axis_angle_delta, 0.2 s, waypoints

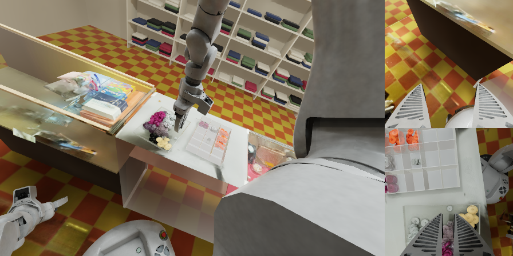R 441 -325 78, 0 -1 -100, -56 83 -1, 25. L 438 223 -247, 49 0 -87, -2 -100 -1, 119. Base. Head -34 52. Camera 59 -12 586, 50 -52 -70, -48 -83 28

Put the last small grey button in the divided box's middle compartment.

right position: 0.1 0.1 -5.0; rotation: 0.04 -0.80 0.59 0.2; gripper: 2.5
left position: 0.0 0.0 0.0; rotation: 0.00 -1.00 0.00 0.1
base: 0.0 0.0 0.0
